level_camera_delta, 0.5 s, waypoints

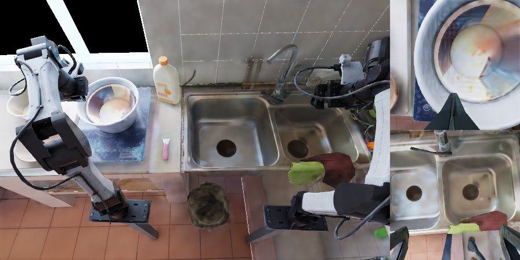R 402 522 417, 2 88 47, 100 -1 -3, 98. L -400 609 505, 0 96 28, 99 -4 14, 0. Camera 1011, 0 85 52, 100 1 0

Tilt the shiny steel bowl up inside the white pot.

R500500500 L602492536511495487500
